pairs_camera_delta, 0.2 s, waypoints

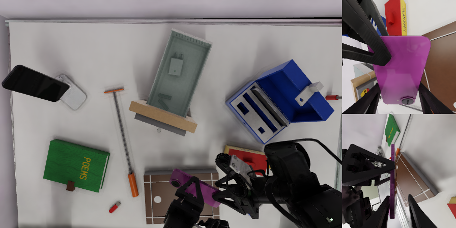R 125 200 465, -76 27 58, 41 -49 77, 38. L 53 199 477, 38 -51 77, -21 77 61, 71. Camera 599, -2 8 -100

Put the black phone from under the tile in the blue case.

R: position x=-2 y=+1 z=-10 rotation rx=+1.7 ry=-0.9 rz=-0.1 grip=+1 | L: grip=-12
